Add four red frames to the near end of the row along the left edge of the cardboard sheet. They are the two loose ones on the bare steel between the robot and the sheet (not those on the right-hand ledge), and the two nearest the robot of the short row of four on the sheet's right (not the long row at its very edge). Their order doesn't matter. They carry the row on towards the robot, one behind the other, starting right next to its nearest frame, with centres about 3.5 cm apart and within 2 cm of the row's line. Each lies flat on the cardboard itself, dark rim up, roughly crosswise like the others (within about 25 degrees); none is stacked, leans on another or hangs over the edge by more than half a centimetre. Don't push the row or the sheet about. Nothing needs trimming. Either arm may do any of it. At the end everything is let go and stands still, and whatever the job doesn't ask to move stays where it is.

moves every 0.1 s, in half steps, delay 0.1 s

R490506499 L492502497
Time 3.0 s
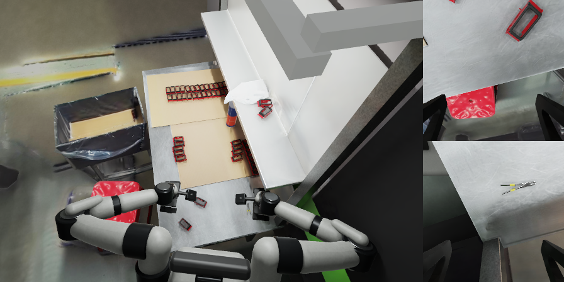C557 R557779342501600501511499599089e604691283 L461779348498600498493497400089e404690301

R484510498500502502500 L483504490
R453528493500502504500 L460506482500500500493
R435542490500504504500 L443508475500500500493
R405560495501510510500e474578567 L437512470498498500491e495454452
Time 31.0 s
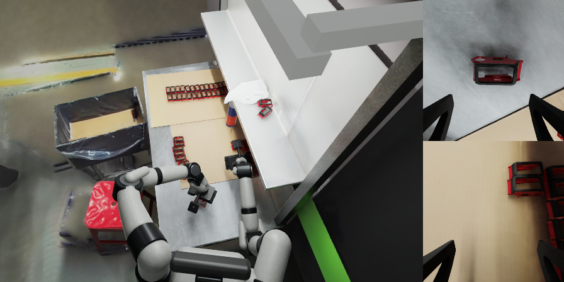C557 R535792413485575564597500523081e547762302 L495799362500600501408500540075e436696330

hold
hold
L498508498
L493516495
L487534491500502500500
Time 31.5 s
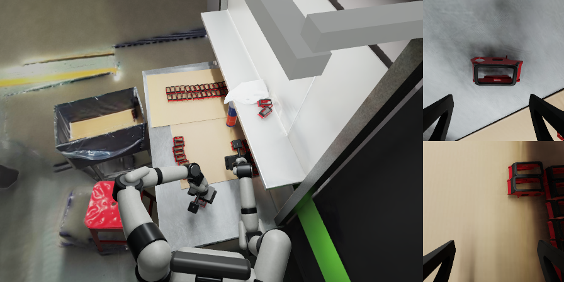C557 R535792413485575564597500523081e547762302 L495800362500600501408500540075e436697330

L483546490
L487544491
L495536494
L502522500
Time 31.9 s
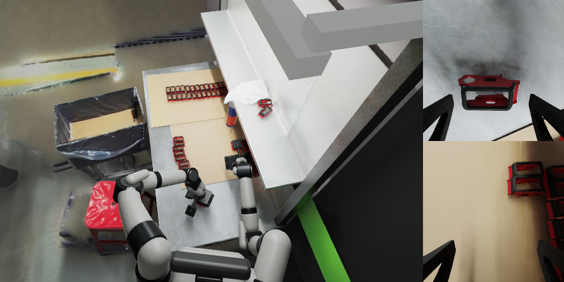C557 R535792413485575564597500523081e547762302 L492808361500600501408500540075e436701330

L504516500
L504508500500502498495
L502506502500500500495
L502504500500500500491
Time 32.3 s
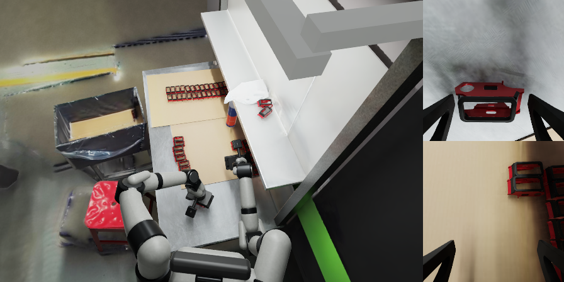C557 R535792413485575564597500523081e547762302 L492811361500600501409500540072e437703331

L502502500500500500491
L500500500500500500491
L500500502500500500491
L500500502500500500491
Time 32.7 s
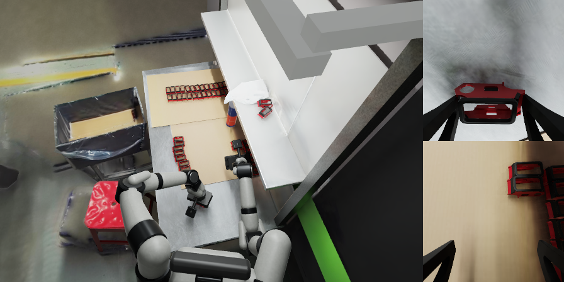C557 R535792413485575564597500523081e547762302 L492811361501600501409500540058e437703331

L500500500500500500491
L500500500500500500491
L500500500500500500495
L500488500500500500495
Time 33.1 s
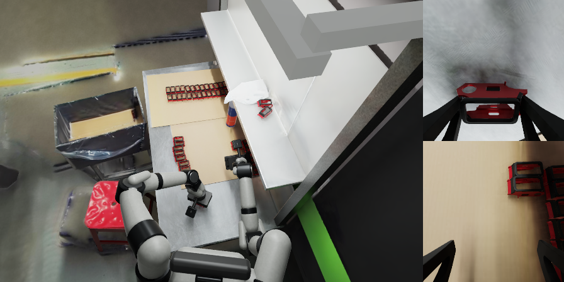C557 R535792413485575564597500523081e547762302 L492811361501600501409500540055e437703331

L500478500500500500495
L497448506500494500506
L488424517500488500500
L463436552500464502500
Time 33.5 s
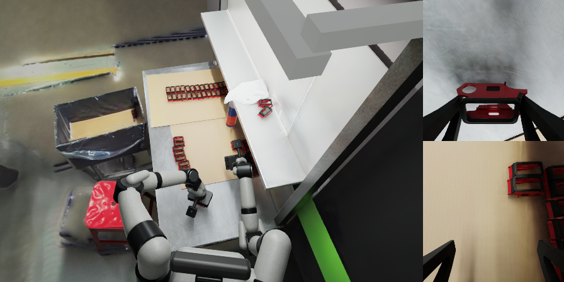C557 R535792413485575564597500523081e547762302 L492806360501600500408501538055e435700330

L444458580502440502500
L435480591502432502500
L434490581500434502500
L452506565500448500500
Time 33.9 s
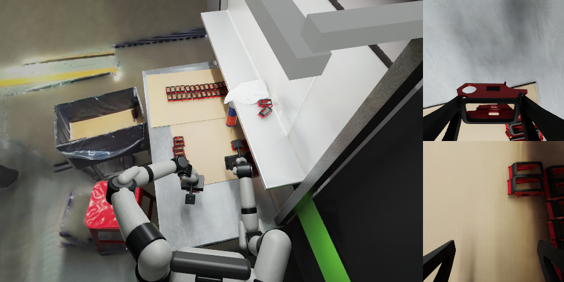C557 R535792413485575564597500523081e547762302 L482798375500600500400500501055e432696328

L467518549500460498500
L482526526498478500500
L497522510498492500500
L508510503
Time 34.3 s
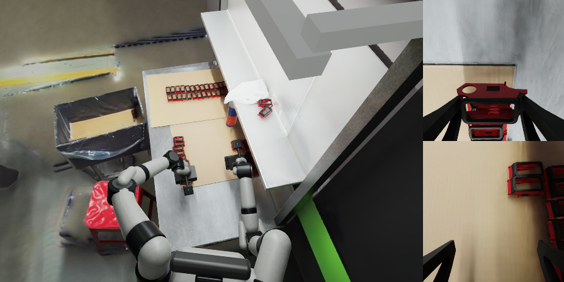C557 R535792413485575564597500523081e547762302 L474802384499600500403499477055e431699329

L508500503
L502496504
L500496504
L500496504
L502496504
hold
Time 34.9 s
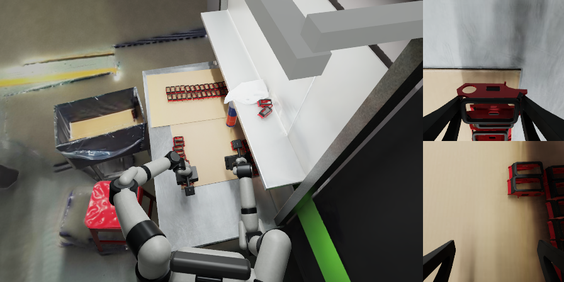C557 R535792413485575564597500523081e547762302 L476803383500600500403500477055e432700329

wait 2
L500510504
L501520508
L501528510
L505532506
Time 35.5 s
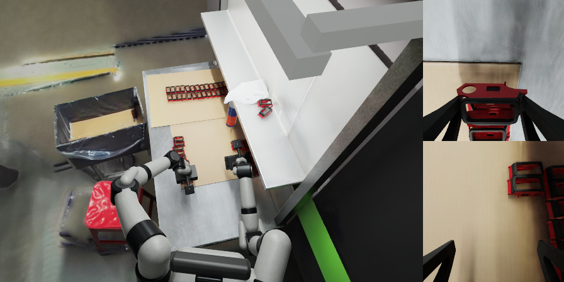C557 R535792413485575564597500523081e547762302 L475804386499600501403499476055e433701330

L505524506
L502518504
L504510502
L504504500
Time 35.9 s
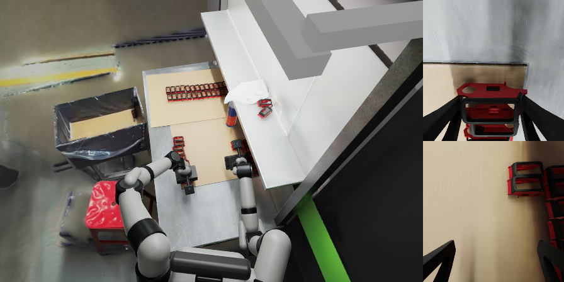C557 R535792413485575564597500523081e547762302 L474809387499600501403499476055e435705331

L506502497
hold
hold
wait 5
L500498500500500500527
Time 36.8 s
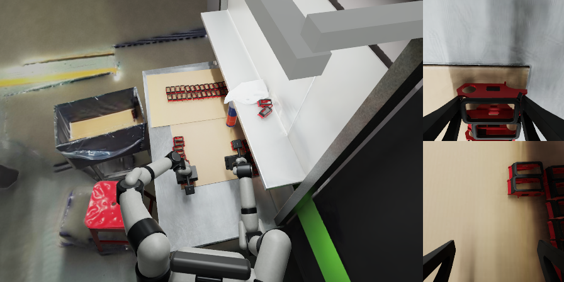C557 R535792413485575564597500523081e547762302 L475809387500600500403500477055e436705331

L498498500500500500527
L500486500500500500518
L500474500
L500446498
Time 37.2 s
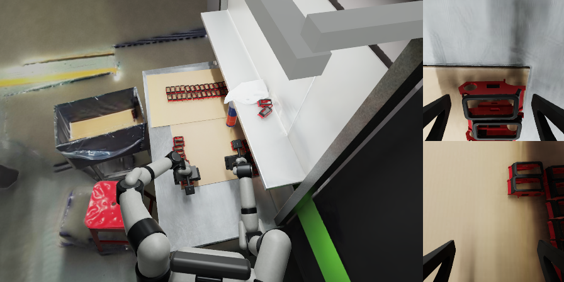C557 R535792413485575564597500523081e547762302 L476808387500600500403500477080e435704331

L492420501
L452424479
L411446452
L383472439
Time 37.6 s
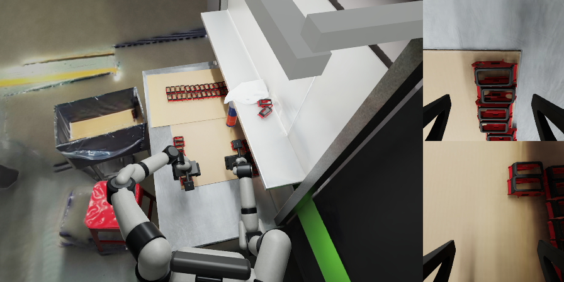C557 R535792413485575564597500523081e547762302 L473794385501600502402502479080e430695327

L385484439
L410488447
L430486459
L455490474
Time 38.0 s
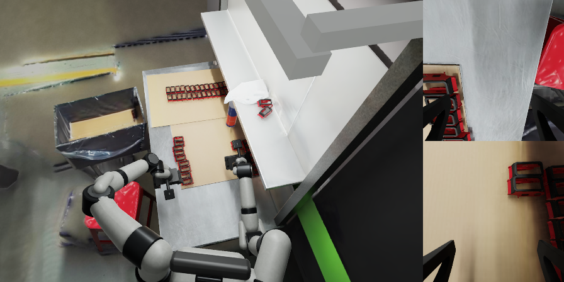C557 R535792413485575564597500523081e547762302 L453791374500600501403500476080e419687317

L470496481
L485500487
L495500490
L499500494
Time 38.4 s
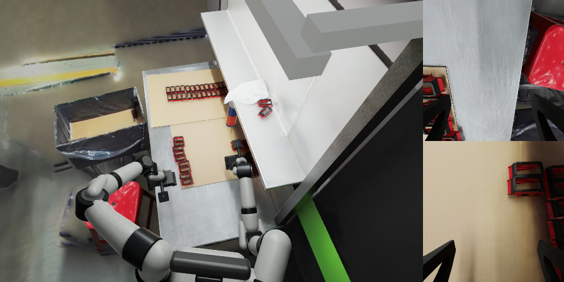C557 R535792413485575564597500523081e547762302 L449790372500600501403501476080e416685314

L497500494
L497502494
L497502494
L498502496
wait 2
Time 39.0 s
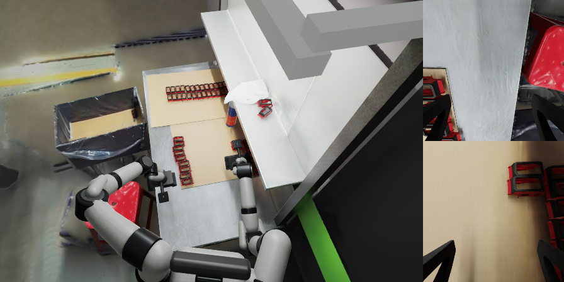C557 R535792413485575564597500523081e547762302 L449790371500600501403500477080e416685314

hold
hold
hold
hold
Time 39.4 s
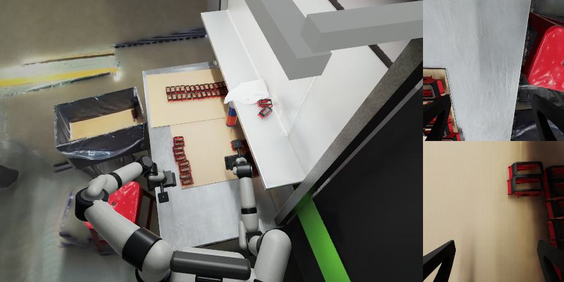C557 R535792413485575564597500523081e547762302 L449790371500600500403500477080e416685314

hold
hold
hold
hold
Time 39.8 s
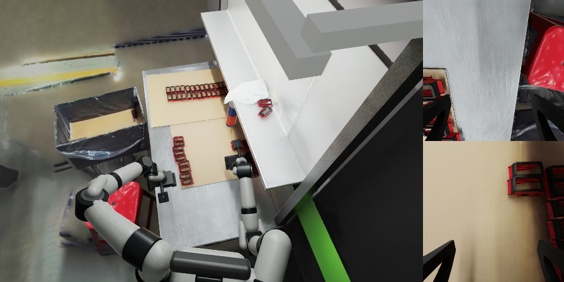C557 R535792413485575564597500523081e547762302 L449790371500600500403500477080e416685314

hold
hold
hold
hold
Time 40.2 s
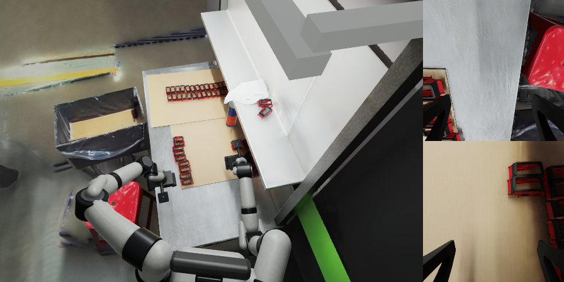C557 R535792413485575564597500523081e547762302 L449790371500600500403500477080e416685314

done
